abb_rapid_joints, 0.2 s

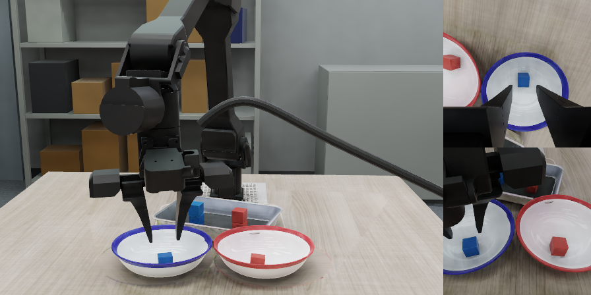R joints -15 102 72 -55 -4 -28, 329 -74 60, 10 4 -99, 23 -97 -2, 33. Camera 1031 36 342, -97 -4 -23, -5 100 0
MoveAbsJ [-14.6,102.4,72.3,-55.2,-3.9,-27.9], vmax, fine, tool0;
g_MoveTo 32.7;

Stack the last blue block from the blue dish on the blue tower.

MoveAbsJ [-14.9,102.5,71.1,-53.7,-4.3,-28.1], vmax, fine, tool0;
g_MoveTo 32.5;
